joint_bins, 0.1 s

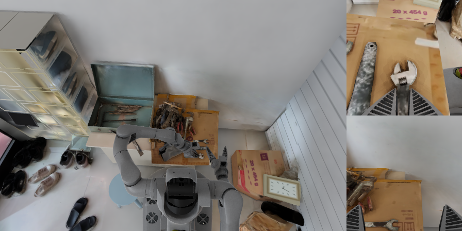R joints -127 5 8 -164 6 -16 7, 346 -259 175, 94 0 -34, 0 -100 -1, 119. L joints -31 32 103 -119 -76 49 3, 346 -136 20, 2 -50 -87, -100 -4 0, 17. Camera -188 28 1411, 54 1 -84, 3 -100 0

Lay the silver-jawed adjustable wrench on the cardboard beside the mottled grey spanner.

128 128 128 128 128 128 128 252 128 128 128 128 128 128 129 12
